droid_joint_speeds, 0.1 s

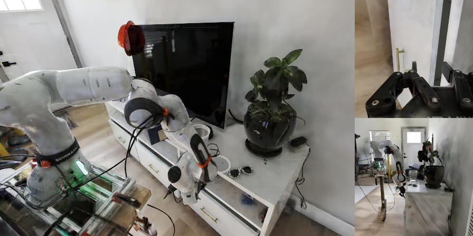R joints -54 87 6 -79 138 164 -83, 362 -391 286, 46 -15 -87, 83 -28 49, 50. Camera -203 -629 1168, 73 45 -52, 48 -88 -9

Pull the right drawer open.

[0.05, 0.10, -0.01, 0.15, -0.11, 0.03, 0.17, 0.43]
